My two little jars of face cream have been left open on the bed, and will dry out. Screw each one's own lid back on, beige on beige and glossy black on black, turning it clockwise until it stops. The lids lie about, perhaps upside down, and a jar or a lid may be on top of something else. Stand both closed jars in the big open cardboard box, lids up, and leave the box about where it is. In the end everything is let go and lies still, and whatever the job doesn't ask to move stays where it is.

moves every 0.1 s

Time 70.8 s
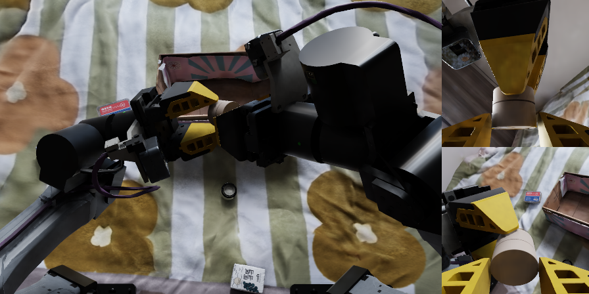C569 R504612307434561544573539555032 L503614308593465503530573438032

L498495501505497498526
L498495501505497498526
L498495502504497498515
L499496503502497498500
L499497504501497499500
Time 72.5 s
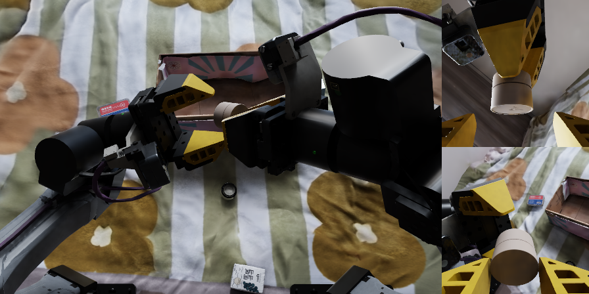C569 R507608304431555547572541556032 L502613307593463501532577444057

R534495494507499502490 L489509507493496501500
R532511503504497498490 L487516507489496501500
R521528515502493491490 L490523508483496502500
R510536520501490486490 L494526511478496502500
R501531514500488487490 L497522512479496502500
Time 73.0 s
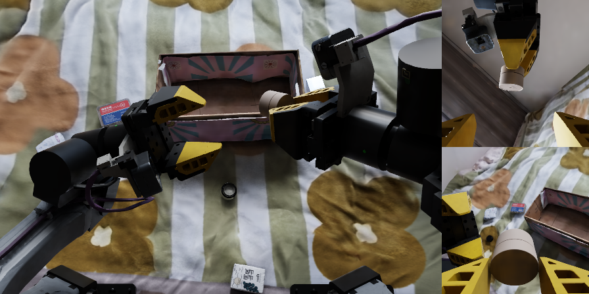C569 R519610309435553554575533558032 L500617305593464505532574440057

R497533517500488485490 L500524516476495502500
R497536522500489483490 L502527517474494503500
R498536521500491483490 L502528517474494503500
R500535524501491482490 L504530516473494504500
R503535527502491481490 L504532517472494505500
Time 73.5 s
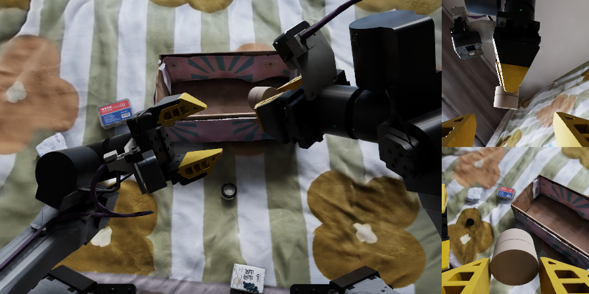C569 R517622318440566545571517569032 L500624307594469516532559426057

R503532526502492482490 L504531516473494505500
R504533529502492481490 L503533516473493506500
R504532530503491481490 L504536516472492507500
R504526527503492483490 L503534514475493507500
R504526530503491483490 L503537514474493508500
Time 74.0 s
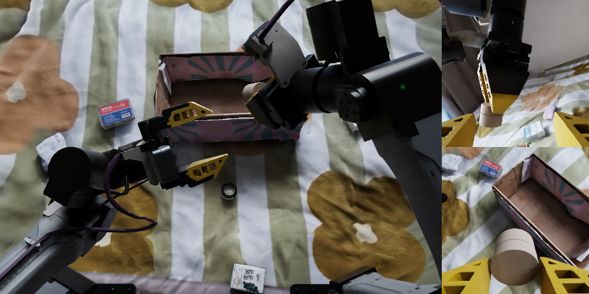C569 R516636328450578538564503577032 L502631309594478526533542416057

R504524532504489482490 L503539514473492509500
R504518528504491485490 L502535512476493509500
R505521529503490484490 L502536511476493510500
R505523530502488483490 L502537512475492511500
R505519526502490485490 L502530510479493509500
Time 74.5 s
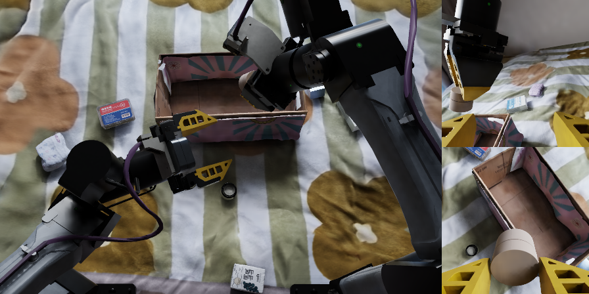C569 R515645340460585535551489585032 L504643311594497535535523409057

R506525526499489483490 L502528510479493510500
R507528526498487482490 L502524510480492511500
R507522522498489484490 L501517509484493509500
R508529519496488483490 L502520508483493510500
R510531518494487481490 L502525509482492512500
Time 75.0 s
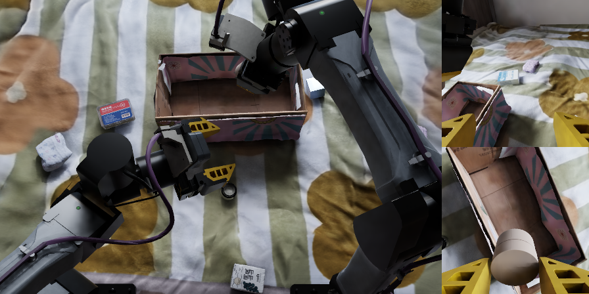C569 R514654351470590531535480592032 L505652312591515539538509408057

R509525515494489484490 L502520508484493511500
R509530516493487483490 L502524509483493513500
R510534515491486481490 L502528509482492515500
R510526511492488484490 L502524508485494512500
R510531510490487484490 L501527507484493515500
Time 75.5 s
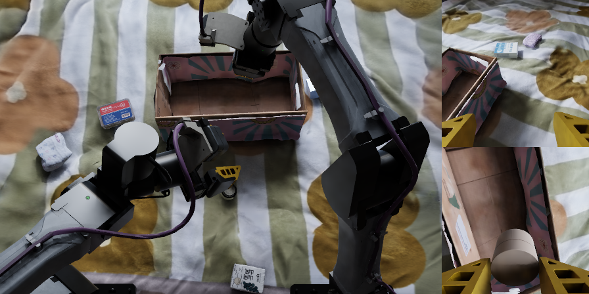C569 R513663363480594526516477596032 L507660313584536540543499410057

R511533508489486483490 L501529508483493517500
R511535508488487483490 L503531508482493520500
R512541503486489484490 L502534507482492521500
R514545492482493485490 L500537506482492523500
R515544486481495487490 L499538505483492524500
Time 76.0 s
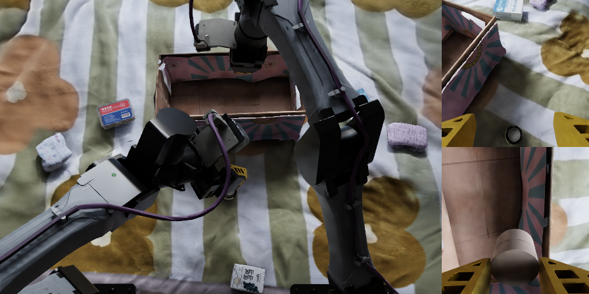C569 R512675371488598519500481598032 L510671315571562535549493413057

R515541483481498489490 L498537506484493526505
R515539481482499490490 L497537505485493526500
R514531482484500492490 L497537504486494527500
R513525483486500492490 L496538502487494528500
R513517485489501493490 L495538502487495529500
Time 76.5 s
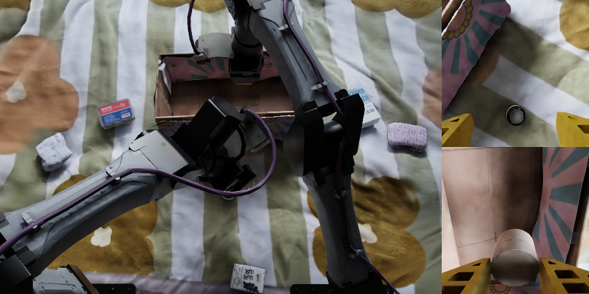C569 R512685370493599509497491600032 L513683317547584526555495416061

R513512485490501494490 L493538502488495529500
R513510484490501494490 L490538501489496527500
R513510484490501494490 L487537498490496524500
R512510484491501494490 L486531496491497520500
R512511484490501494490 L486526496492497516500
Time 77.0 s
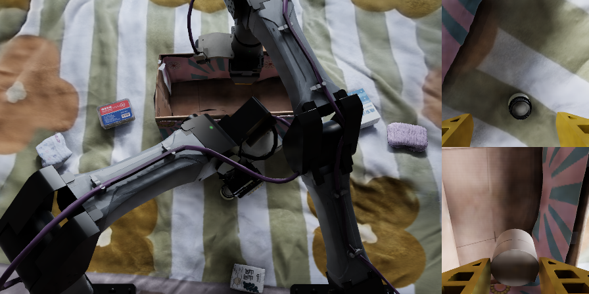C569 R513685370494599509497491600032 L513694317524596517556501417061

R512512484490501494490 L488522497493497512500
R512511484490501495490 L489520498494497510500
R512512484490501495490 L491518498494498509500
R512512484490501495490 L492517498495498508500
R513512484490501494490 L493514498495498507500
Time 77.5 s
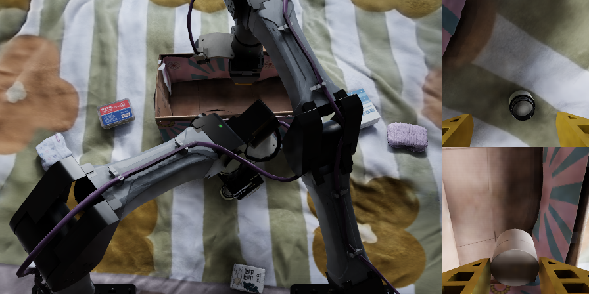C569 R513685370494599509497491600032 L512699317518597514557501418061

R513512484490501494490 L492514498495498507500
R513512484491501494490 L492515497495498507500
R512512484490501494490 L492515497495498507500
R512511484490501495490 L492513497495498507500
R512509485491501495490 L493511498496498506500
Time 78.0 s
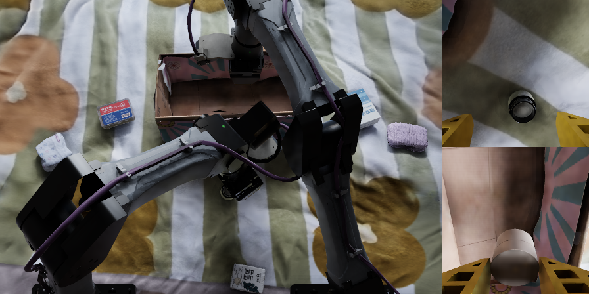C569 R513685370494600508497492600032 L512701317516598512557501418061

R512510485491501495490 L493509498496498506500
R512510485491501495490 L493508498496498506500
R512510485491501495490 L493508498496498505500
R512510485491501495490 L493508498496498506500
R512510485491501495490 L492508497496498506500
R512510485491501494490 L492508497496498506500
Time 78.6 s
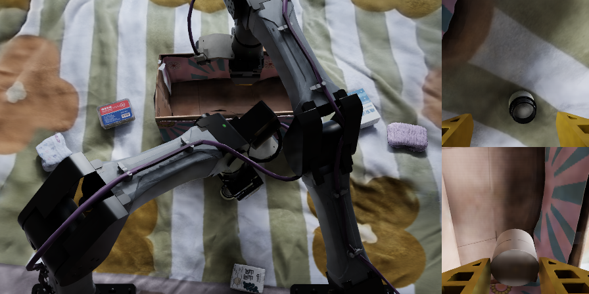C569 R513685370494600508497492600032 L512701317516598512557501418061

R512510486491501495490 L492509497496498505500
R510509487492501496490 L492509497496498505500
R507508490494501496490 L493508497496498505500
R506507491494501497490 L493508497496498505500
R506507490494501497490 L492509497496498505500
R506507490494501497490 L493508497496498505500
R505506491495501497490 L492509497496498505500
R505506491495501497490 L492509497496498505500
R505506491495501497490 L492508497496498505500
R505506491495501497490 L493508497496498505500
R505506491495501497490 L493509497496498505500
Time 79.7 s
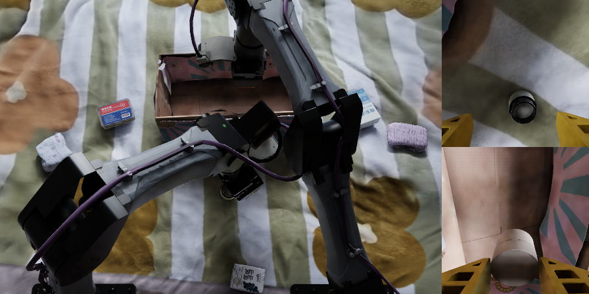C569 R515686368497600505497495600032 L512701317516598512557501418061

R505506491495500497490 L492509497496498505500
R504506492495500498490 L492509497496498505500
R503505494496500499490 L492509497496498505500
R502505496 L493508497496498505500
R501504497 L492509497496498505500
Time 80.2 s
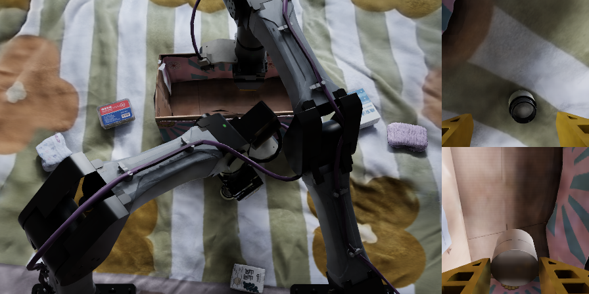C569 R515687367498600502497498600032 L511702317515598512557501418061

R501504498 L493508497497498505500
R501504498 L494506498497498504500
R501504498 L494506498497498504500
R501502499 L494506498497499504500
R501501499 L494506498497499504500
L494506498497499504500
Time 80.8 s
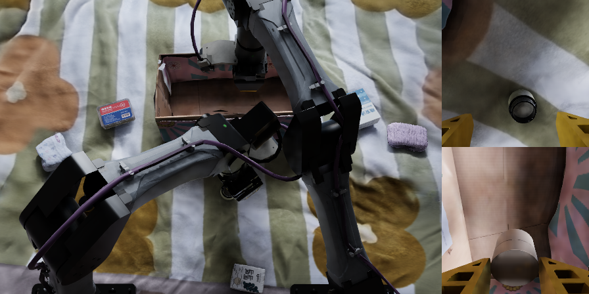C569 R516687366499600501497499600032 L511702317515598512557501418061

L494506498497499504500
L494506498497499504500
L495505499498499504500
L496502500499499502500
L498500501
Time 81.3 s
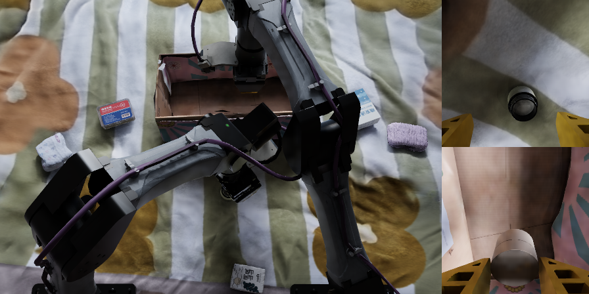C569 R516688366499600500497500600032 L510704316512599509557501418061

R499497501
R499498501
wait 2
R499502500
R500505500
R500506500
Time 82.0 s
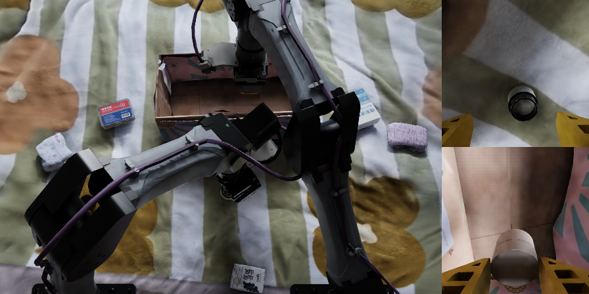C569 R516690365500600498497502600032 L510704316511599509557501418061

R499506502
R498502505503500501490
R498501506504500501490
R498501506504500501490
R498504505503500501490
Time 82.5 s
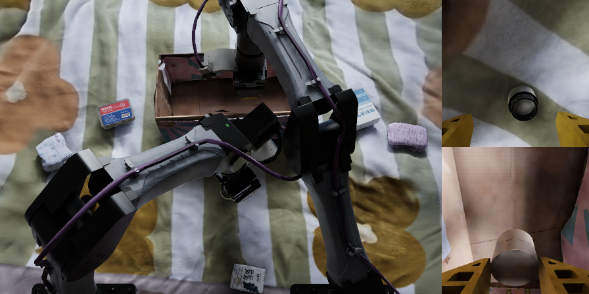C569 R517694365501600496497504600032 L510704316511599509557501418061

R498503504503500501490
R498504504503500501490
R499505504503500501490
R498503505503500501490
R498502505504500501490
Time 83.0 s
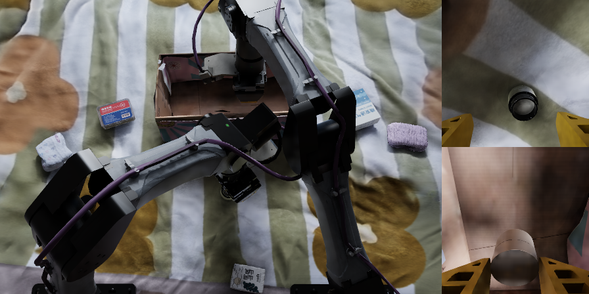C569 R517697365501600494497506600032 L510704316511599509557501418061

R498502506504500501490
R499505505503500501490
R499503505503500501490
R499505504503500501490
R499507503
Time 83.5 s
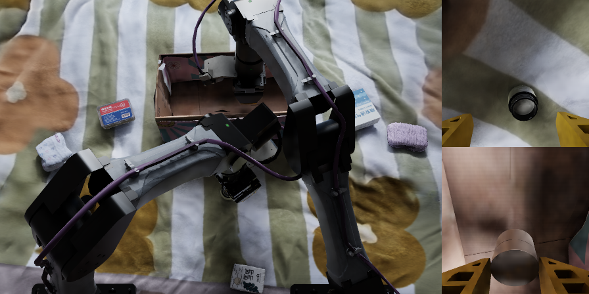C569 R517700365502600494497506600032 L510704316511599509557501418061

R499507504
R499504505503500501490
R498503506504500501490
R499505505503500501490
R499507504
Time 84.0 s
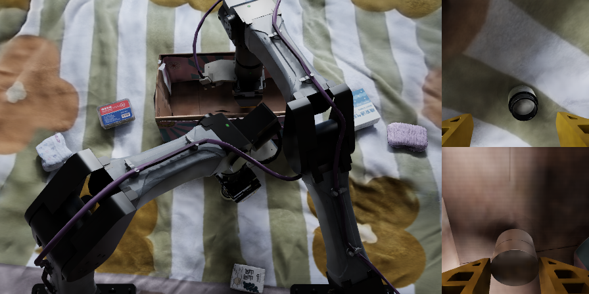C569 R517703365502600494497506600032 L510704316511599509557501418061

R499508503
R499509503
R499509503
R499506505503500501490
R499506505503500501490
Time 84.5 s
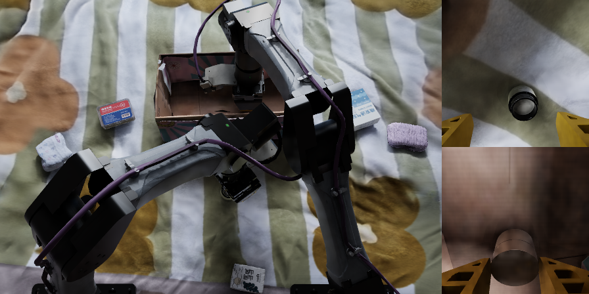C569 R517707364502600493497507600032 L510704316511599509557501418061

R499508504503500501490
R500510503
R500500500500500500490
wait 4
L500500499
L500501499500500501500
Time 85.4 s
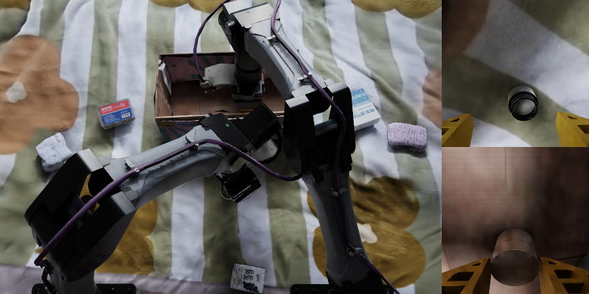C569 R517707365502600494498506600032 L510704316511599509557501418061

R500500500500500500514 L499504498500500502500
R500501500500500500511 L498506497500501503500
R500501499500500500511 L498511496500501505500
L497515494500502507500
R500497499 L496520492499503508500
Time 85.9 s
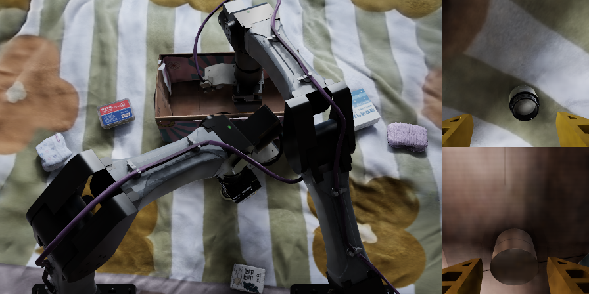C569 R517707365501600494498506600045 L510705316509599511557504418061

R500493499501500500500 L495523491498503509500
R500481500503500501500 L494524492498502509500
R499470500505500502500 L493524492498502509500
R498455501507500503500 L493522492497501508500
R497441502510500504500 L493521493497501507500
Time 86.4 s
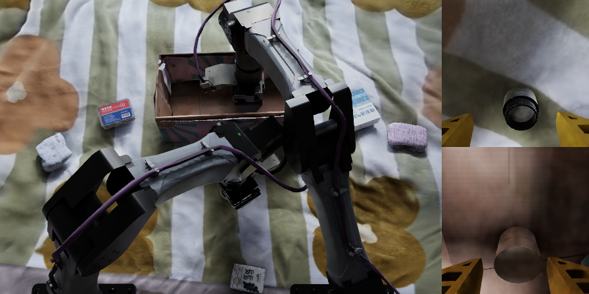C569 R517706364502600494498506600045 L509710314502600509554507416061

R496438503511500504500 L493517494497501506500
R496432504513500505500 L493516494497501505500
R496435503512500505500 L494515494497501505500
R497441501511500504500 L494516494497501505500
R497453499509500503500 L494515494497501505500
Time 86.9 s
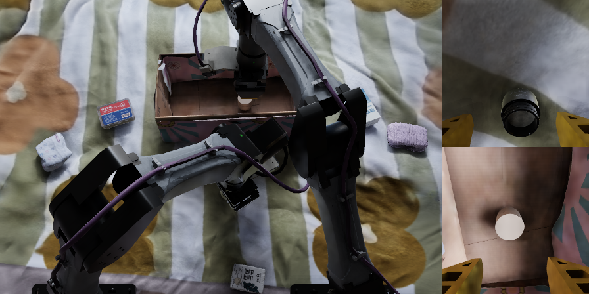C569 R516692366498600502497498600045 L509712314500600508554507416061

R497457498508500503500 L494513494498501505500
R497458498508500503500 L494512494498501504500
R496457500508500504500 L494512494498501504500
R496457499509500504500 L494513494497500504500
R496459499509500504500 L494513494497501504500
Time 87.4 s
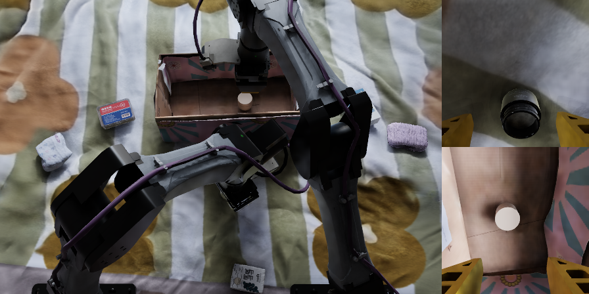C569 R516685366497600506498494600045 L508713314499600508554507416061

R497463498508500503500 L494513494497501504500
R497465498507500503500 L494513494497501504500
R497464499507500503500 L494512494497501504500
R496464499508500503500 L494513494497500504500
R496469499507500503500 L495512494498500504500
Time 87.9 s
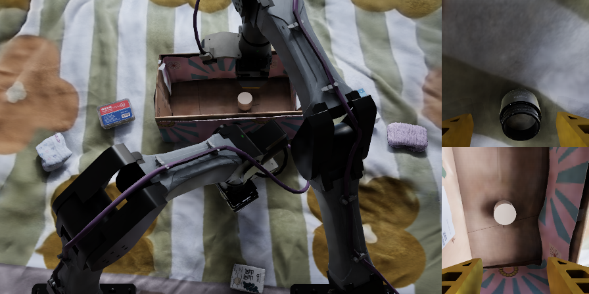C569 R516680367496600508498492600045 L508714314499600507554507416061

R497475498506500502500 L495512494498501504500
R497475498506500502500 L495511494498501504500
R496475499506500502500 L495511494498501504500
R496475499506500503500 L495511495498500504500
R496475499506500503500 L495511495498500504500
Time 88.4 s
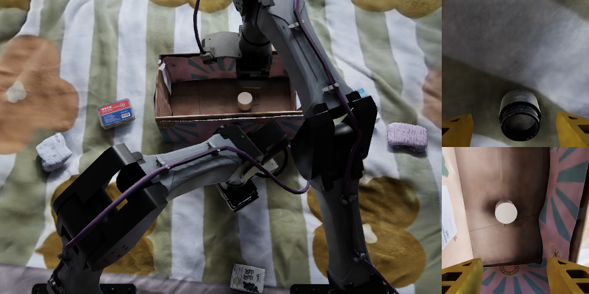C569 R516679366496600508498492600045 L508714313498600507554507416061

R496478499506500502500 L495511495498500504500
R496478499506500502500 L495511495498500504500
R496478499506500502500 L495510495498501503500
R496477499506500503500 L495509495498501503500
R496478499506500503500 L496507495498501502500
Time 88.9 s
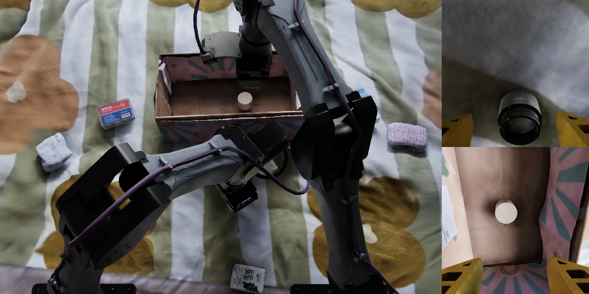C569 R516679366496600508498492600045 L508715313497600507554507416061

R496478499506500503500 L496507495498501502500
R496478499506500502500 L496507495498501502500
R496478499506500502500 L496507495498501502500
R496478499506500502500 L496507496498501502500
R496478499506500503500 L496507496
R496478499506500503500 L496506496
R496478499506500503500 L496505496
R496478499506500502500 L497504496
R497478499506500502500 L497504496
R496478499506500502500 L497504496
R496477499506500502500 L497504496
R496478499506500503500 L497504496
R496478499506500503500 L497504496
R496478499506500503500 L497504497
R496478499506500502500 L496504497
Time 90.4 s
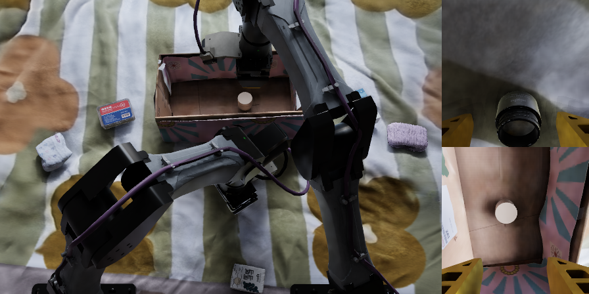C569 R516679366496600508498492600045 L508716313496600506554507416061

R496478499506500502500 L497503497
R496478499506500502500 L497502498
R496478499506500503500 L498501498
R496477499506500503500 L498501499
R497479500505500502500 L499501499
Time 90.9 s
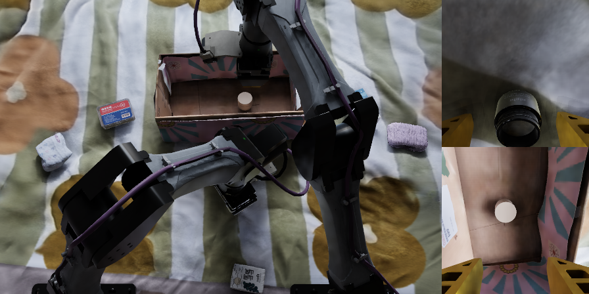C569 R516678366495599509498491600045 L507716312496600506554507416061

R498482500505500502500 L499501498
R498484500505500502500 L499501498
R498486500504500502500 L498501499
R497486499504500502500 L498501499
R497485500504500502500 L498501499
R497485500504500502500 L498501499
R497485500504500502500 L499502498
R497485500504500502500 L499502498
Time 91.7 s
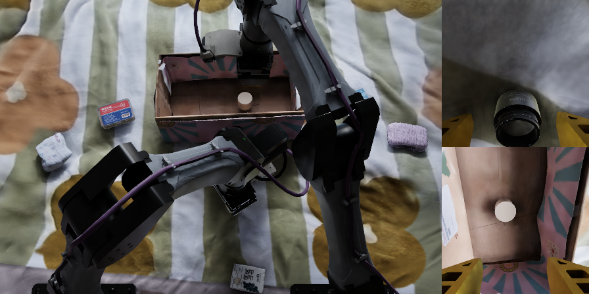C569 R516677366495599509498490600045 L507716312496600506554507416061

R497485500504500502500 L500503498499500501500
R497486500504500502500 L501503499
R498487500504500502500 L501503499
R498491501503500501500
R499497501 L502498500
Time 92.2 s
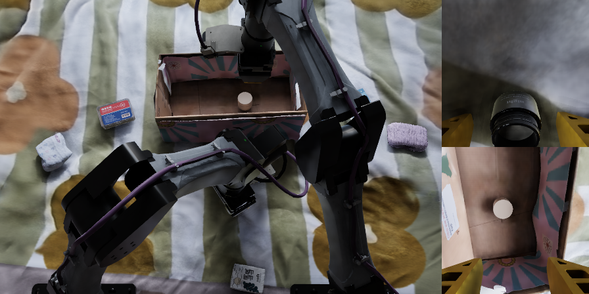C569 R516673366494599513498487599045 L507718312494600505553507416061

R499502501 L502498500
R499502501 L502498500
R499502501 L502498500
R499502501 L502498501
R499502501 L502498501
R499502501 L502498501
R499502501 L502498501
R499502501 L502498501
R499502501 L502498501
R499502501 L501498501
R499502501 L501498501
R499502501 L502498502
R499502501 L502498502
R499502501 L502498502
R499502501 L502498502
R499502501 L502498502
R499502501 L502498502
R499502501 L502498502
R499502501 L502498502
R499502501 L502498502
R499502501 L502498502
R499502501 L502499501
R499502501
R499502501
R499502500
R499502500 L500500500500500500494
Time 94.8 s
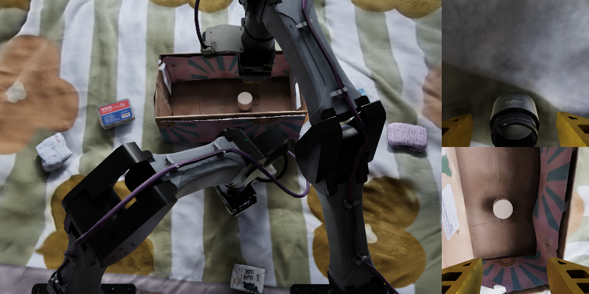C569 R516673366494599513498487599045 L507717312495600505553507416061

R499502501 L500500500500500500494
R499503500 L500500500500500500488
R499502500 L500500500500500500488
R499502500 L500500500500500500488
R499502501 L500500500500500500488
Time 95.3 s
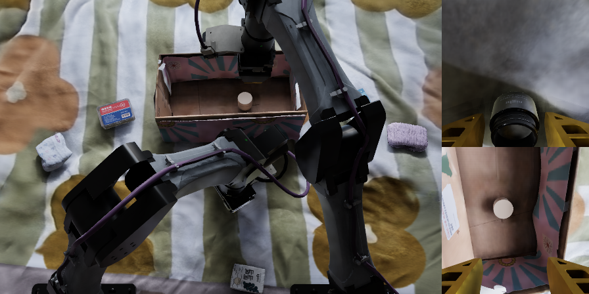C569 R516673366494599513498487599045 L507717312495600505553507416041

R499502500 L500500500500500500488
R499502501 L500500500500500500488
R499502500 L500500500500500500488
R499502500 L500500500500500500494
R499502501 L500500500500500500494
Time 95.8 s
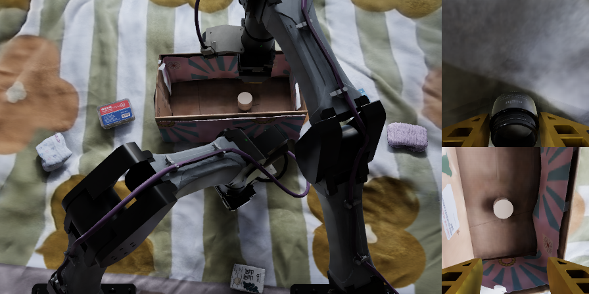C569 R516673366494599513498487599045 L507717312495600505553507416034

R499501500 L500497500500500500494
R499501500501501501500 L500495500500500500504
R498499498503502503500 L500488500
R497496497504502505500 L500482500
R494489497509503509500 L498471500501500498500
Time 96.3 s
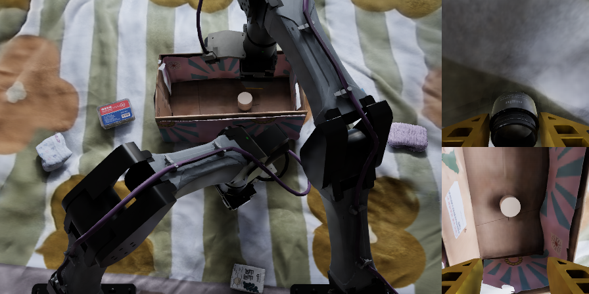C569 R518674363494599512499488599045 L507716312493600504553507415034

R490484499512504512500 L496461500501500497500
R488483497513504516500 L491450499502499494500
R484481499515504519500 L489441500503498490500
R484486503513503517500 L490449499503498490500
R483485504513503517500 L484454498502498489500
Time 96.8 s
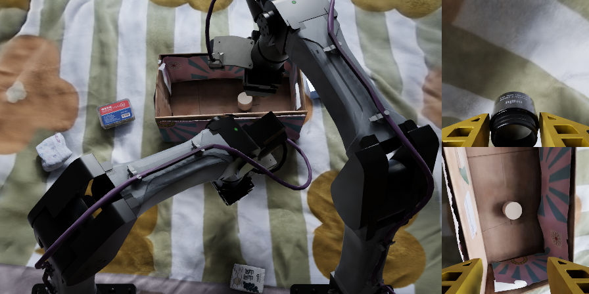C569 R518669357484596523505478597045 L506702311499600507554506416034

R482485504514503518500 L478459495501497490500
R484488500512503518500 L476464493501498490500
R483483499513502519505 L475461492502498489500
R482478501515502521505 L475460492502498487500
R482479501514501520500 L476463493502498488500
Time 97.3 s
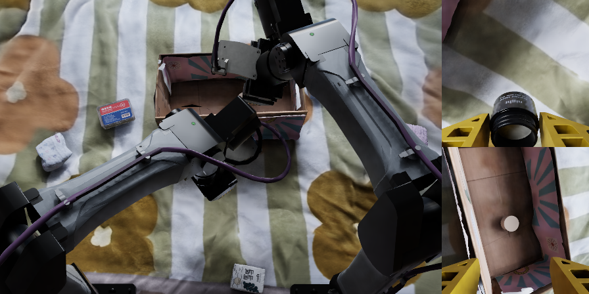C569 R515664353470588537515466593050 L498686310512599511559502420034

R482478500514501521500 L476462493503498487500
R481477500515500522500 L476462492503498487500
R482478499514500521500 L477465491503498488500
R482476499515499521500 L477463491504498488500
R481473500516498522500 L477463491504498487500
